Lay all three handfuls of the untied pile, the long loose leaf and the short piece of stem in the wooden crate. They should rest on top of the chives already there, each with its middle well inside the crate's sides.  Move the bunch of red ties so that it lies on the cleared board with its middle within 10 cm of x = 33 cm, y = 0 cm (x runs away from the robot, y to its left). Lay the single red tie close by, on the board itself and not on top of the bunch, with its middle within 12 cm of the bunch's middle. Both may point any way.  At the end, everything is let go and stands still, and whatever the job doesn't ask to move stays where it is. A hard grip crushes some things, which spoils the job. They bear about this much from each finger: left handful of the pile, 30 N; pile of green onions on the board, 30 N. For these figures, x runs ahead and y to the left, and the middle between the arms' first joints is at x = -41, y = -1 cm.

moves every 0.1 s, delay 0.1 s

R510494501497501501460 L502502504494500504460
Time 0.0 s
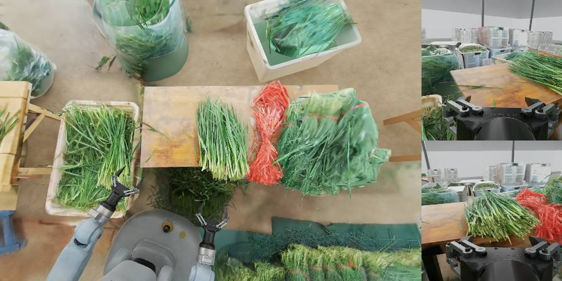C581 R503730215520528594598504478104e465707057 L410732251549528583586500449103e334708109

R520489502493502501460 L503503507488501508460
R526479504493503500460e534507509 L506495511487502508460e487518545
R527477504493504501460e540507511 L506494512487502509460e443502583
R526478504492503501463 L508495512487502510463
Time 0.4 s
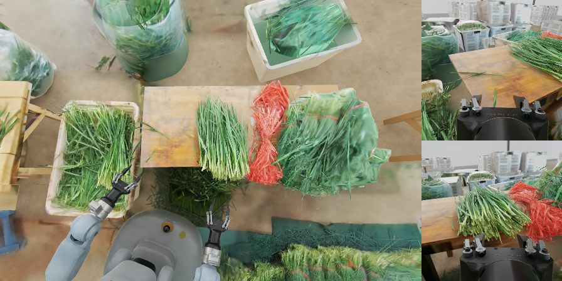C581 R511727215523539589596504474057e473708060 L410735253545548575586499449057e329710121

R527477504493503501475 L509498510486504511476
R529477504493503500490e598474507 L505504509484504513489e444436642
R528479503492503499500e616453507 L500505512482503516500e468432634
R525483503491502500500e596450514 L496504515483502516500e489435615
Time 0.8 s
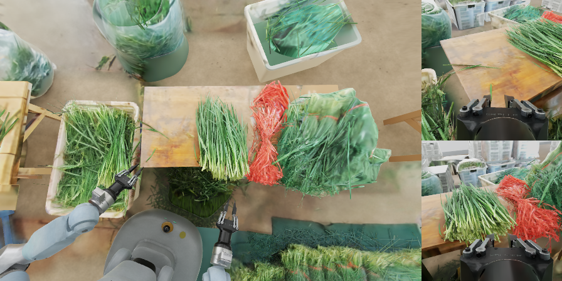C581 R524719216526552582594504467027e501703066 L415736255541569560584497446026e305694169

R522483504493501499500 L495501517486501514500e502443590
R518487503495501499500 L496496518492500510500e507458559
R515491502496502500500e532473511 L500496514494501507500
R514493501496502500500e528474509 L502500508493501505500
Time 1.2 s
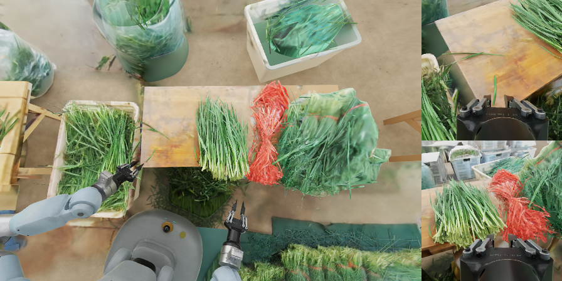C581 R531714217527559576594502465027e525690071 L414737259531584545583499445026e305677198

R512494501497501500500 L501498509495500505500
R510495501497501500500 L500499507496501504500e507477522
R509495501e519476506 L501499505497501503500e506478518
R506496501499501500500e520471504 L499500505498500503500
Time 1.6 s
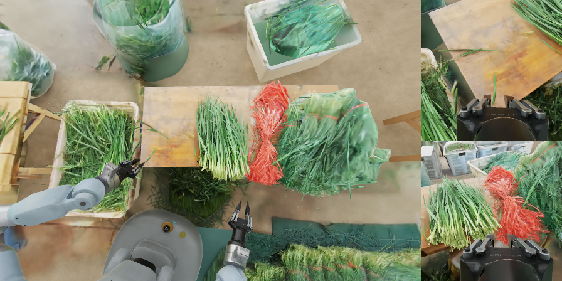C581 R535711218528562574593501464027e532683074 L415737261526588539583500444026e309668208

R504500499 L501500506495500504500
R501502499 L503502506491501506500
Re513475501 L501499512492501506500e519453531
Re513475501 L499498510497500504500
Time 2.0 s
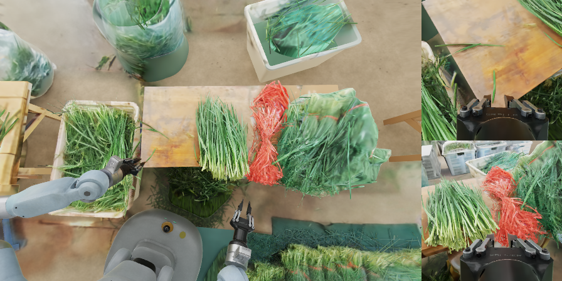C581 R535710218528562573593501463027e537676074 L416738261521594527582498443026e313659215

R501502498 L497498508
L500500500
hold
hold
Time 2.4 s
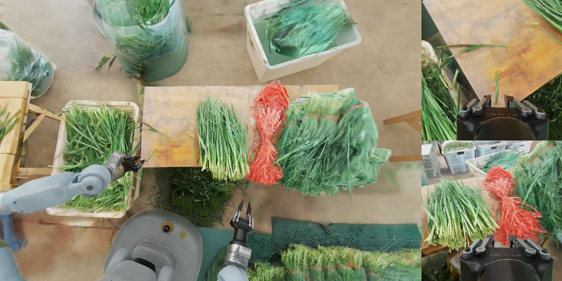C581 R536711217528562573593500464027e538672074 L415737263519594528583500444026e315654218

hold
hold
L502503499e502497502
L506509497499501499500e506490506
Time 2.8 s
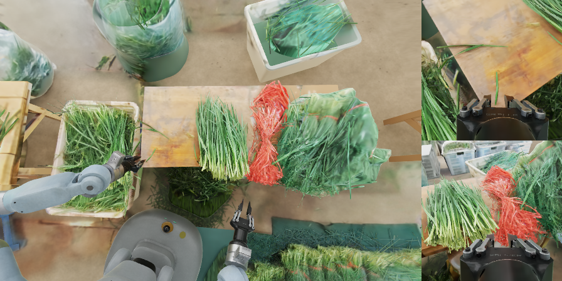C581 R536711217528562573593500464027e539671074 L415738263519594528583500444026e316652219

L509515498e510481511
L505519502e514474514
L499518507e515470513
L493514510e512472509
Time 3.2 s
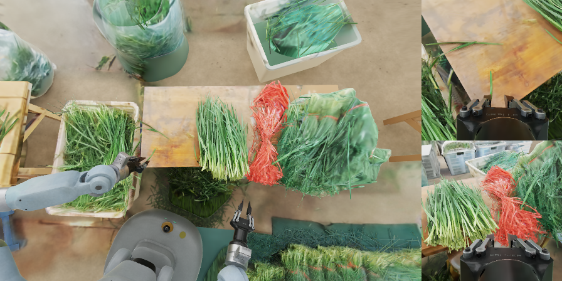C581 R536711217528562573593500464027e539671074 L419744262521594527582498443026e319646223

L492508511501499502500e508481506
L495503506e504492503
hold
hold
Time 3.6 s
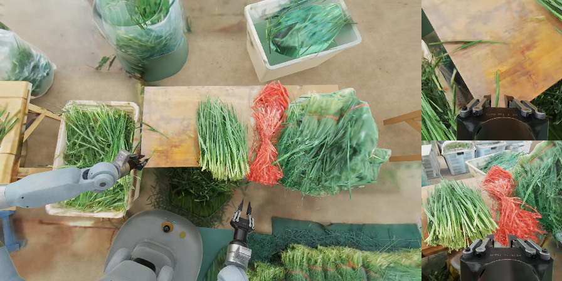C581 R536711217528562573593500464027e539671074 L416747265519594528583500444026e322639225

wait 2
L501502501
L502505502
L502506502
L502507502e508494505
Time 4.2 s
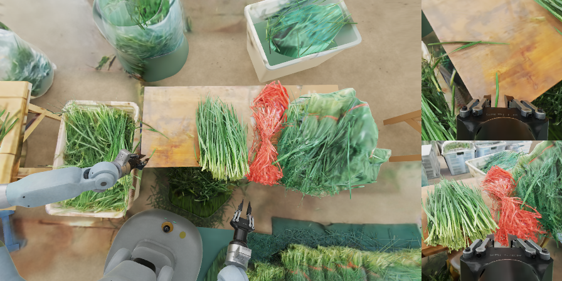C581 R536711217528562573593500464027e539671074 L417748266519594528583500444026e323639226

L502507503e509492505
L501505504
L501505504
L502506503
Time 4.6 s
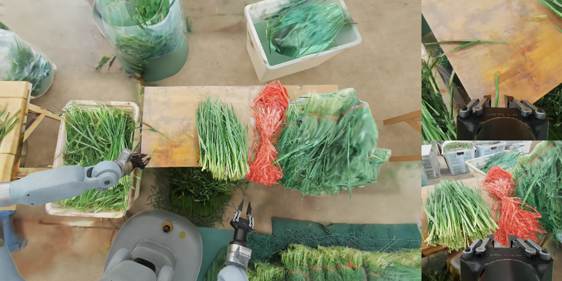C581 R536711217528562573593500464027e539671074 L418750267519594528583499444026e326638227

L501507502
L501507502e508493504
L502507502e510491505
L500504503
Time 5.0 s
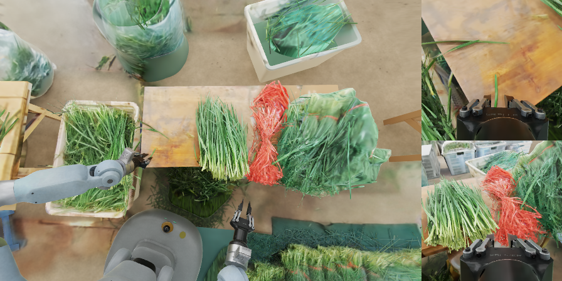C581 R536711217528562573593500464027e539671074 L419753268519594528583499444026e328637228

L500504502
L501504502
L501505501
L500506501
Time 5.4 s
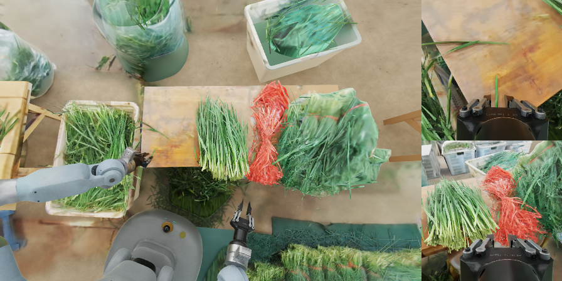C581 R536711217528562573593500464027e539671074 L420754268519594528583500444026e330636229

L500506501e507495503
L501506501e508493504
L500505502
L499506501
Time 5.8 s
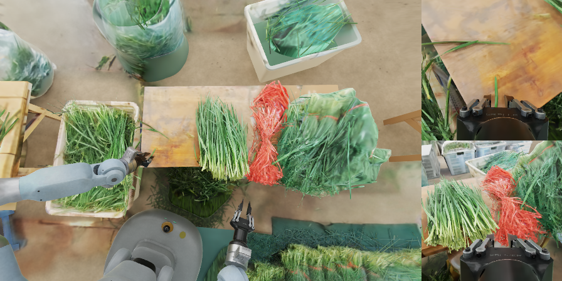C581 R536711217528562573593500464027e539671074 L421755269520594528583499444026e332635230

L500500500
L500500500500500500500
hold
hold
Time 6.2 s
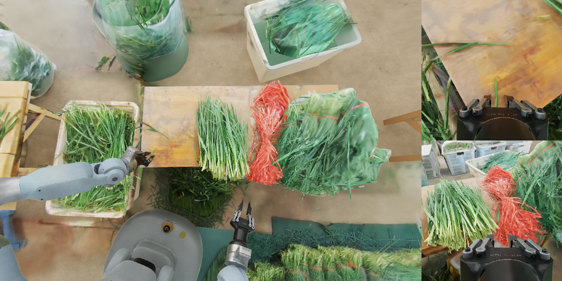C581 R536711217528562573593500464027e539671074 L421755270520594528583499444026e332635231

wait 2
L499502499500500501494
L500504499500500501494
L500503499500501501489
L500503499499501500489
L499503498499500500490
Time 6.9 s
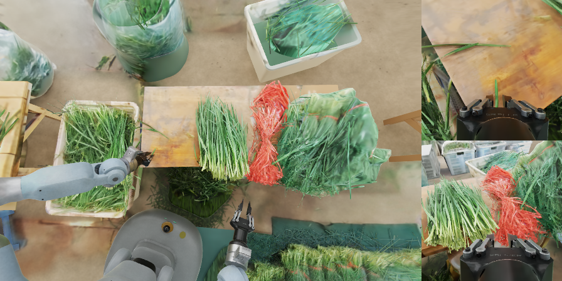C581 R536711217528562573593500464027e539671074 L421756270520594529582500443016e333635231

L499503498499500501492
L499502497499500501494
L499502497499500500495
L500502497499500500495
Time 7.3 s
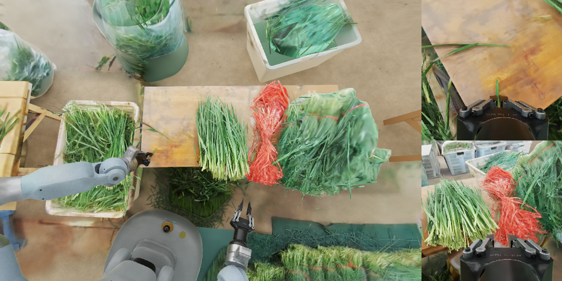C581 R536711217528562573593500464027e539671074 L421756270519594528583500444006e333635231

L500502497500500500495
L499486497500500500495
L499470497499500500504
L502458503e494474494
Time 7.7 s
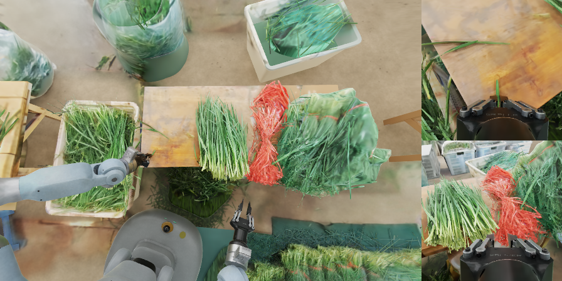C581 R536711217528562573593500464027e539671074 L420752268519595527583500444006e331632230

L504456504e496472494
L501474503
L500491503
hold
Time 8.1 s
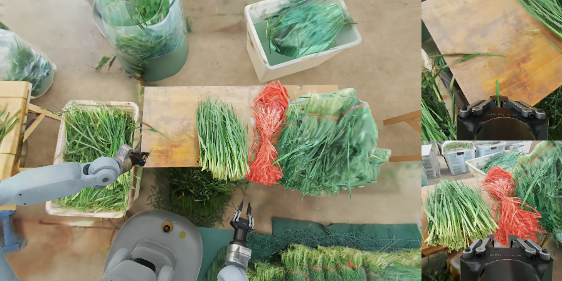C581 R536711217528562573593500464027e539671074 L421741269520594528583499444006e329626228

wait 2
L489500508500498501500
L479501515501495501500
L472502521501493500500
L472502521500493500500
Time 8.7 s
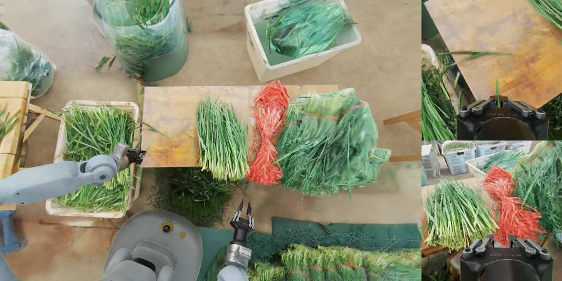C581 R536711217528562573593500464027e539671074 L414742274517594529585500448006e327626226

L471501522500492500500e492493494
L472501521501492500500e494491494
L470501523501492500500
L470502522500493500500
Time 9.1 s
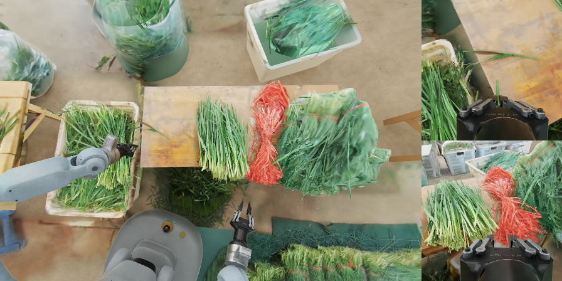C581 R536711217528562573593500464027e539671074 L404742281515594530590500456006e323625224

L470502522500493500500
L471502521501493500500
L470502521501492500500e497494497
L471502521500492500500e499493498
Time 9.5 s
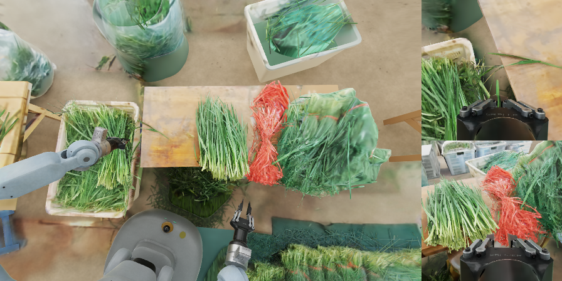C581 R536711217528562573593500464027e539671074 L391744289512594531594499467006e319625222

L470500523501493501500
L471501522501493501500
L470502521500493500500
L470503520500493500500
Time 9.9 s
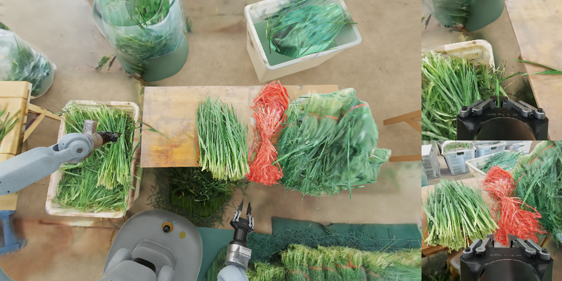C581 R536711217528562573593500464027e539671074 L380744298508594533597500476006e319624221

L469505521500492500500e503497501
L471507520500492500500e506496504
L470508522501493501500
L472511521501493501500
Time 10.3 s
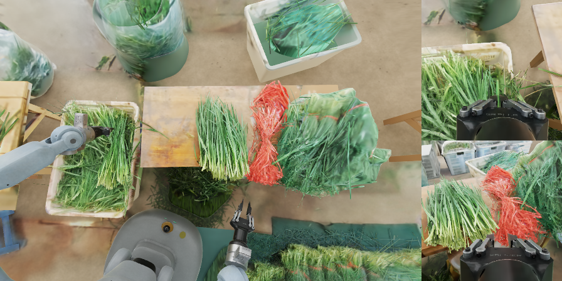C581 R536711217528562573593500464027e539671074 L368747306505594533599500486006e319625222

L474518518500494501500
L476521516500494500500
L479525514500495500500
L482528512501496501500e515511511
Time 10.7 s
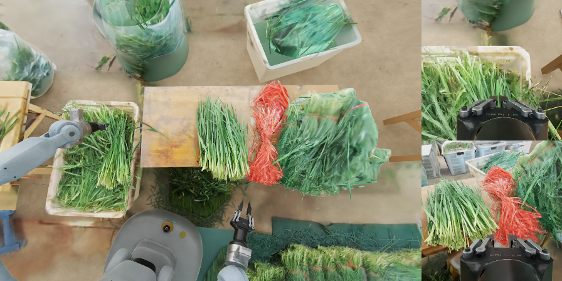C581 R536711217528562573593500464027e539671074 L358756312502594533600500494006e323629224

L487531510501497501500e517512512
L488533507500497501500
L492520504
L496517502
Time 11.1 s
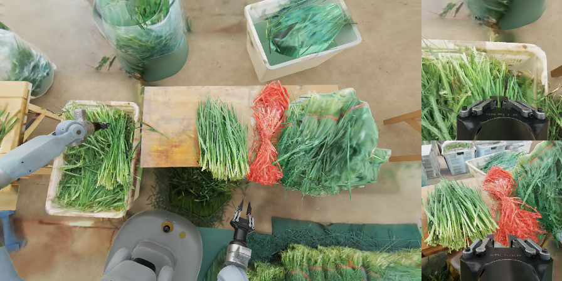C581 R536711217528562573593500464027e539671074 L354767314500594533600501498006e328634228

L500518504
L500521501
L500512503
L501509503
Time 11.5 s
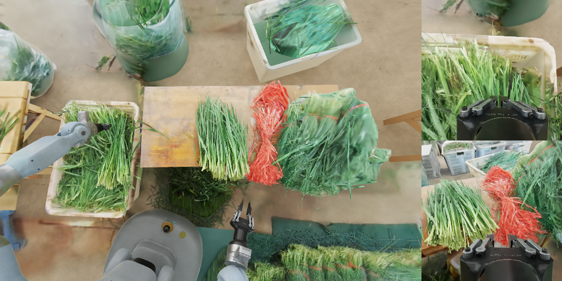C581 R536711217528562573593500464027e539671074 L353774314499594533600501498006e330638230

L502509503
L502509501
L502507502
L502506502
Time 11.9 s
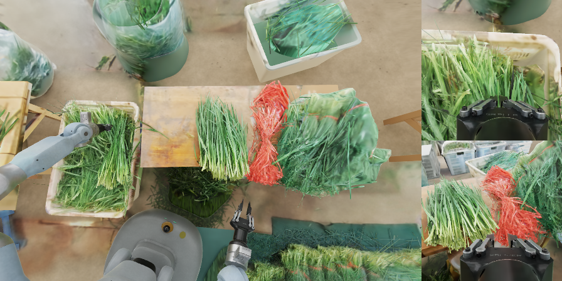C581 R536711217528562573593500464027e539671074 L353778315499594533600501498006e332641230

L502507502
L502507502
L503504502
L503501502
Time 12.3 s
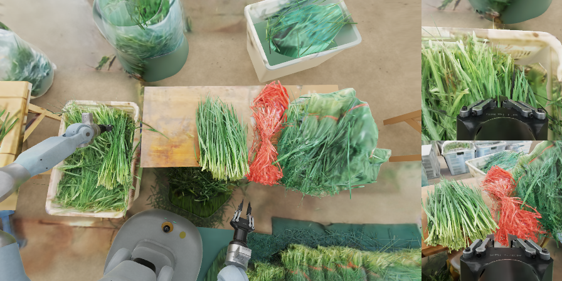C581 R536711217528562573593500464027e539671074 L353780314499594533600501498006e333643231

L503500502
L502499502
L502499501
L501499501
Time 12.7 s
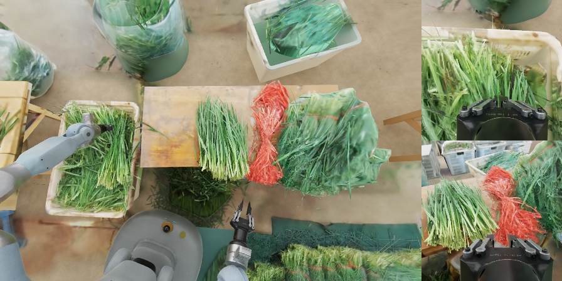C581 R536711217528562573593500464027e539671074 L354780315500594534600501498006e333643231

hold
L500503501
L501506501
L500506500
L500506499
L500507500
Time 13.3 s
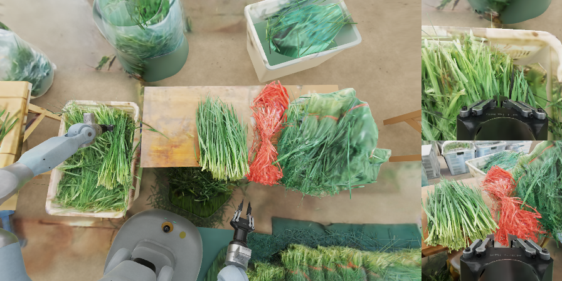C581 R536711217528562573593500464027e539671074 L354782315500594534600501498006e334645231

L500507499
L499506500
L499506500
L500507500
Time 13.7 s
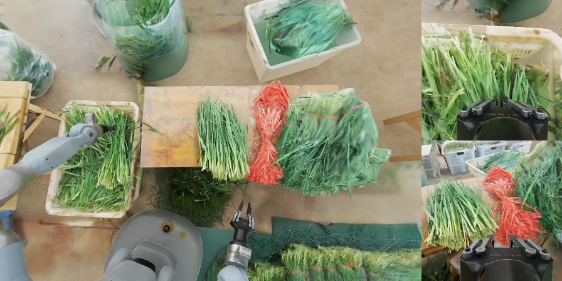C581 R536711217528562573593500464027e539671074 L354785315500594534600501498006e335646232

L500507499
L499506500
L500500500
L500500500
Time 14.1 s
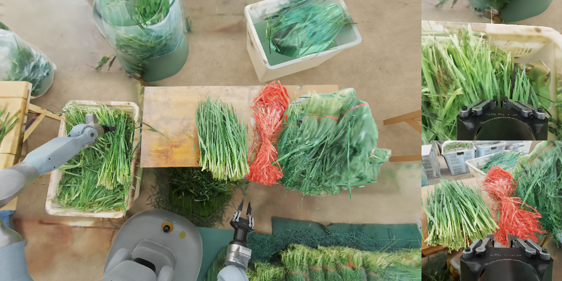C581 R536711217528562573593500464027e539671074 L354786315500594534600501499006e336647232

hold
hold
L500501499500500499514
L500501499500500499513
L499487499500500499510
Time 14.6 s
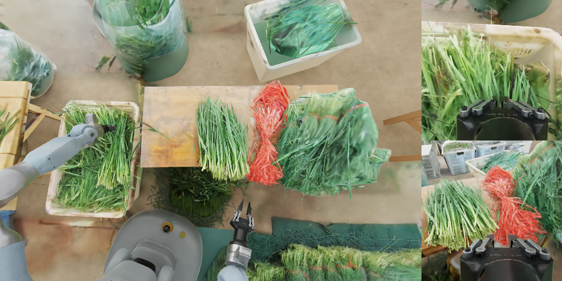C581 R536711217528562573593500464027e539671074 L355786316501594534600499499014e334646231

L497474498
L499459499
L504452497
L508448495500500500510
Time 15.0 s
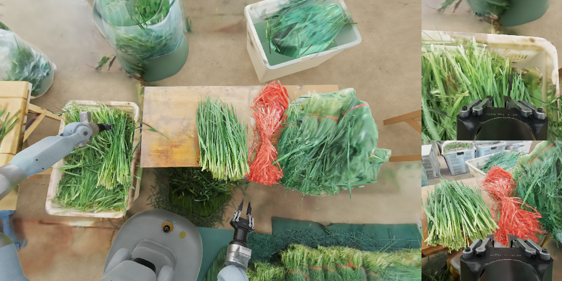C581 R536711217528562573593500464027e539671074 L354771315501594534600499499017e329637229

L511448493500500500510
L517450489500501499507
L518452487
L519453486
